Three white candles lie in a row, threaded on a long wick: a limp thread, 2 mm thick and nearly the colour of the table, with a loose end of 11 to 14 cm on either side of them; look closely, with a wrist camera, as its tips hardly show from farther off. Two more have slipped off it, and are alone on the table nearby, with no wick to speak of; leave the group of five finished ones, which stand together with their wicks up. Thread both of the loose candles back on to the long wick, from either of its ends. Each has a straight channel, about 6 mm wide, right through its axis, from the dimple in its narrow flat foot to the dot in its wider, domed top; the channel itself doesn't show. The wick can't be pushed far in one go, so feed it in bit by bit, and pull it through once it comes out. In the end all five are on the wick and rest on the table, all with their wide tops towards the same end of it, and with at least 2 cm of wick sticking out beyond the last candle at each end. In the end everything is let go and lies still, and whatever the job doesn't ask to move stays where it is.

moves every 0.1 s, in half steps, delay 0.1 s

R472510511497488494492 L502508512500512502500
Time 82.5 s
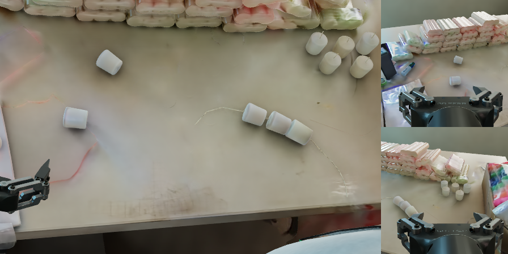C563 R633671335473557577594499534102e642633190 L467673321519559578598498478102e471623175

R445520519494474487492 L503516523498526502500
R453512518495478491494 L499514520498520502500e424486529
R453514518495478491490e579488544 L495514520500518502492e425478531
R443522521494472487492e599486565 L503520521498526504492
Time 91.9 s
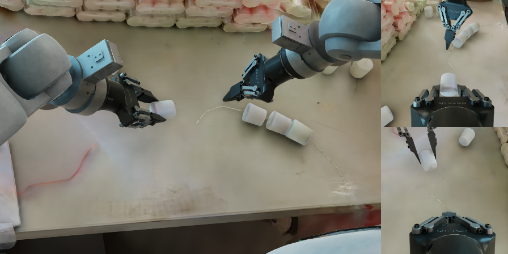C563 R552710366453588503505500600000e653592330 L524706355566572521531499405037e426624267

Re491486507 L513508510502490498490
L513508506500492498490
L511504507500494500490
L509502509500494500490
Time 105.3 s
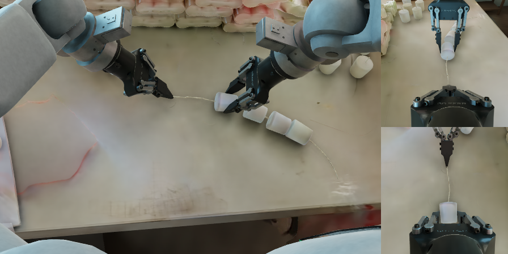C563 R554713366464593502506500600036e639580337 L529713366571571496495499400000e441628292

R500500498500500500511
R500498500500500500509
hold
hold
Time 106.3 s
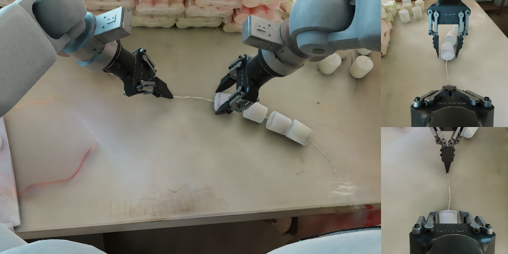C563 R546713366467594502505500600047e633580339 L529713366571571496495499400000e441628292

R463502507499498496460
R485500506500500498460
R504502502500502498464
R500502502502500500483
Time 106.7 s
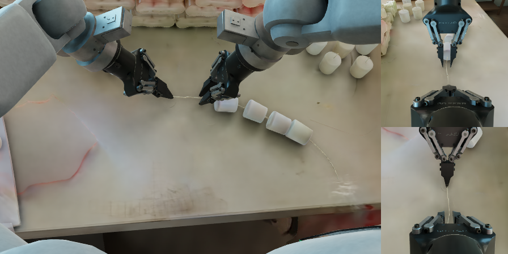C563 R542713367469595501504500600010e626581340 L529713366571571496495499400000e441628292

hold
hold
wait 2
L502500500500500500520
L502500500500500500520
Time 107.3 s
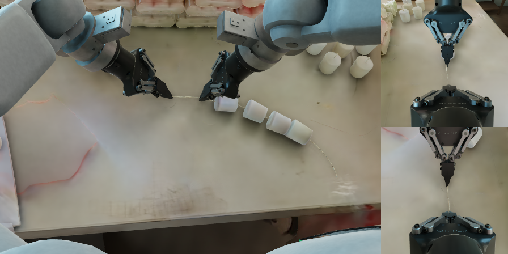C563 R541713367469595502504499600000e626581340 L529713367571571496495500400003e441628292

L502500500500500500516
L500500500500500500505
hold
hold
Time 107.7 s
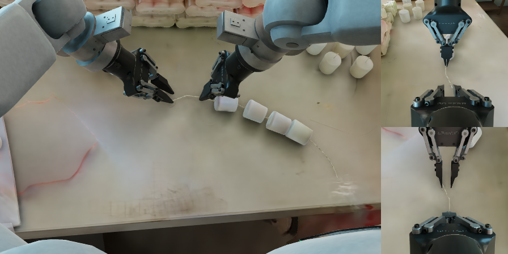C563 R541713367469595502504499600000e626581340 L529713367571571496495500400019e441628292

hold
L480480501
L457458505502502502500
L460464511
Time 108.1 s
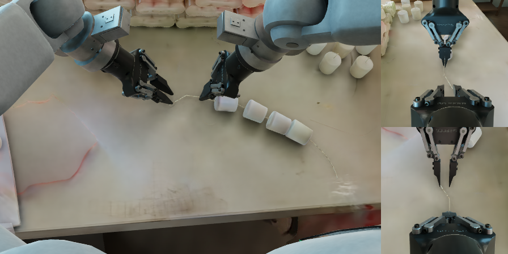C563 R541713367469595502504499600000e627581340 L527711366570571495494499400019e440627292

R500498500499500506500 L463464519504506502500
R500494500498500512500 L455464518501512506500
R504496499500500514500 L439456537503512508500
R502498496501500508500 L461476523503508504500
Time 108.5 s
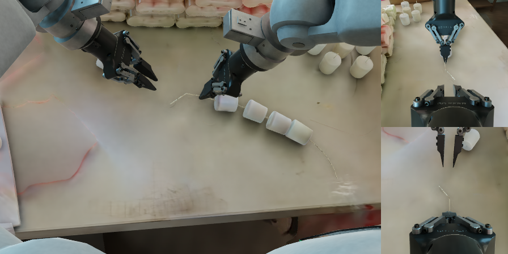C563 R541713368464593502503500600000e630582340 L519703369568573492488500401019e438623293

R503498494499500510500 L459488525503514508514
R498494498500500514500 L446488529504524515514
R506498501500502512500 L453482540506518513510
L449490538504516513516e522460547
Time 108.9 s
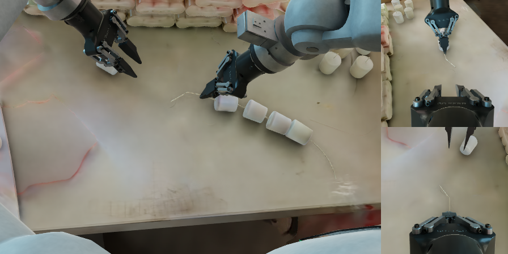C563 R541712367456590502504500600000e634583338 L510699374562577486475502403031e442618301

L441494537502522512514e533454557
L438486546504520513510
L438494542504520515516
L445500533504520515513
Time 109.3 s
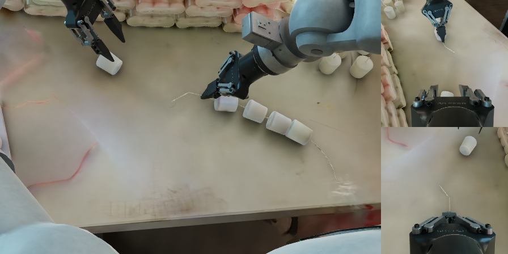C563 R542712367454589502504500600000e636584338 L499697381551583478457502410049e449610312

L456498531504518513510
L465500518503510510500
L477512509501506508500
L487520504501506504500e520490515
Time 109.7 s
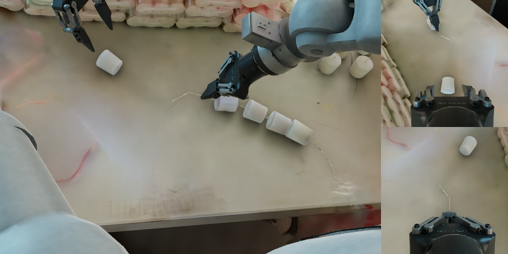C563 R542712367454589502504500600000e636584338 L494697385544586475449501414059e455604318

L493520505499504504500
L487516506501504504500
L491512505
Re506508497 L492514501499502504500
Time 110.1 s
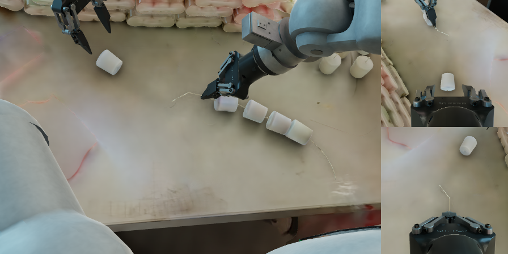C563 R542712367454589502504500600000e636584338 L493700386541587474446501416059e459603321

Re506510497 L494516501
L496514501502504502500e513492510
L490514501e509488507
L490506503
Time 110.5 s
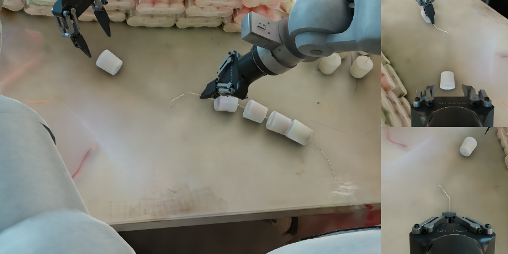C563 R541712367454589502504500600000e637585338 L492703386540588473444500417059e461603322

L496500503
L498498504
L498498504
L498498504
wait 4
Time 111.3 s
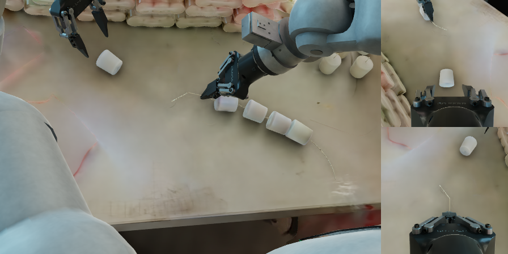C563 R542712367454589502504500600000e637585338 L492703386539588474444500417059e461603322

hold
L513516496
L521530493
L520532486
L514528488
L509524491
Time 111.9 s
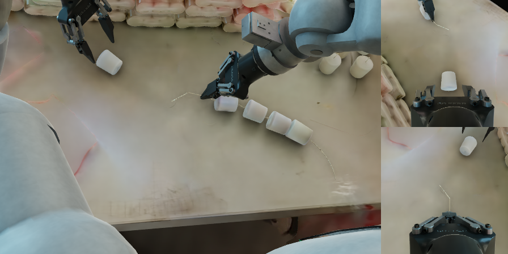C563 R542712367454589502504500600000e637585338 L495707386540588474445501417059e462604322

L509524489
L505516493
L505512495
L505514495e505496505
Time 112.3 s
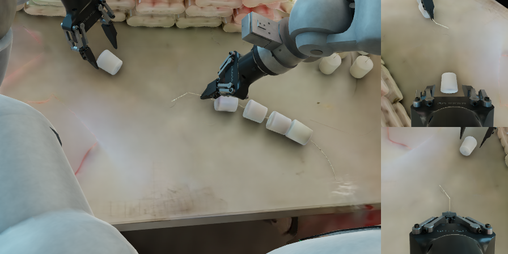C563 R542712367454589502504500600000e637585338 L496711385540588474445501417059e463606322

L503516492e505496505
L499512494
L504510497
L507510495
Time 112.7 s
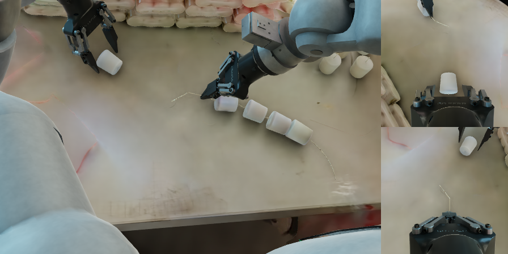C563 R542712367454589502504500600000e637585338 L497713384540588474445500417059e464605323

L505510495498500502467
L501506496498500502467
L499504496500500502476
L497502496500500500490
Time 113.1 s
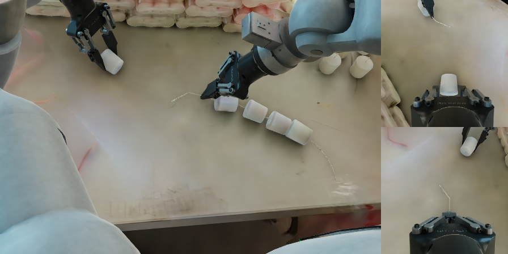C563 R542712367454589502504500600000e637585338 L498714384539588474445500417036e465606323

L497502496500500500490
L497502496498500502490
L498502498
hold
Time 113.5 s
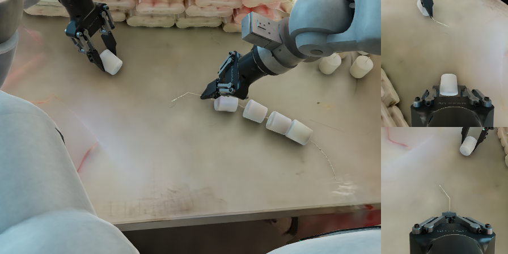C563 R542712367454589502504500600000e637585338 L497714384539588473444499417037e463605323

hold
hold
L507476491500488498490
L514448482500478498490
L522446469500472498490
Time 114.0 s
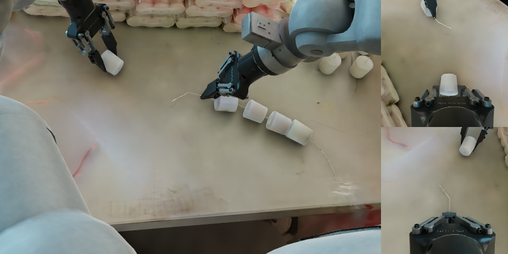C563 R542712367454589502504500600000e637585338 L497710382541588478454499411037e457602319

L539460463501468496490
L539478449499468496490
L539478450501468496490
L541480451500466498490
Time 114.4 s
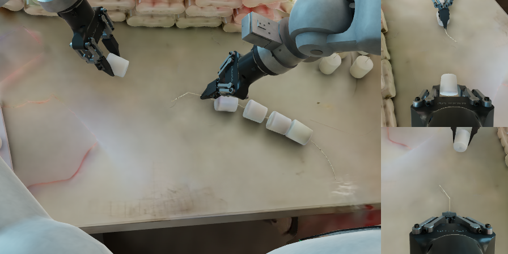C563 R542712367454589502504500600000e637585338 L501706376546588488475500403037e442596310

L541480451501466496490
L543484449501466496490
L541488447499466496490
L544494443499466496490
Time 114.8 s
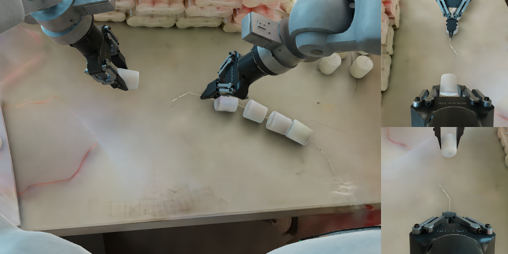C563 R542712367454589502504500600000e637585338 L507704368548588502503501400037e431594298

L541496449501466496490e467520443
L529496463501482496490e480516465
L528498471499482496490
L522502483500474498490
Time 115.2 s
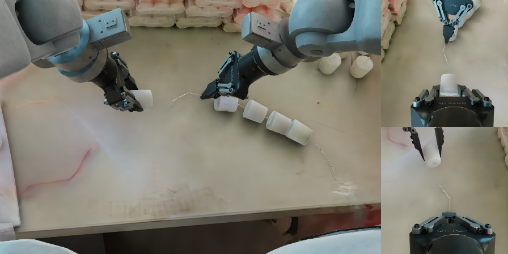C563 R542712367454589502504500600000e637585338 L513704360548587512524500403037e425596289

L521506475500480498490
L520508486500486498490
L514508500500486498490
L512510502500488498490
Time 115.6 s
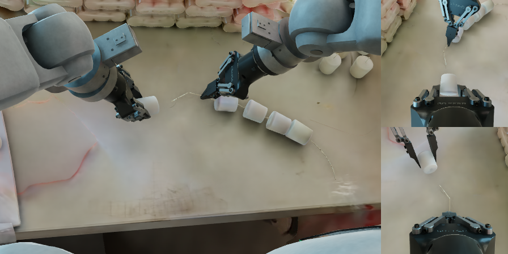C563 R542712367454589502504500600000e637585338 L516707357545587520540500408037e424599286

L514508502500492498490
L512506504500494498490e506492515
L512506504500494498490e506490517
L507506505500494500490
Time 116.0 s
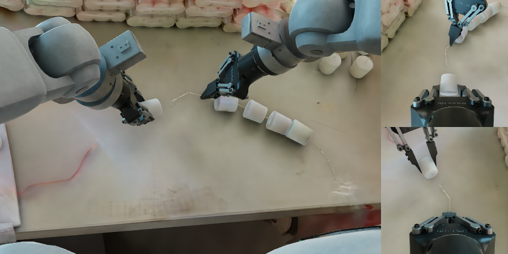C563 R542712367454589502504500600000e637585338 L517709357545587522545500411037e425599287

L510506503500494500490
L508504501
L508498501
L506494503e501490506
